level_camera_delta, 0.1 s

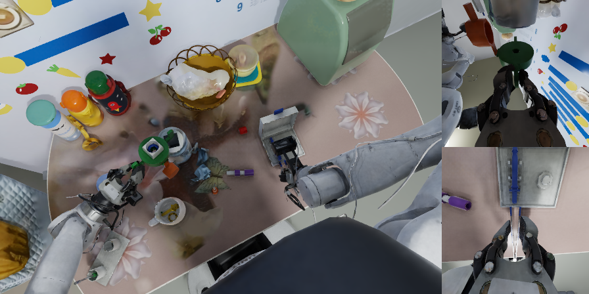R 220 877 153, -12 93 35, 93 -1 36, 18. L -229 728 138, 68 -7 73, -73 0 69, 8. Camera 914, 0 97 26, 100 0 0

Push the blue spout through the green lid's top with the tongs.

R498501504500500502498 L500500500500500500492
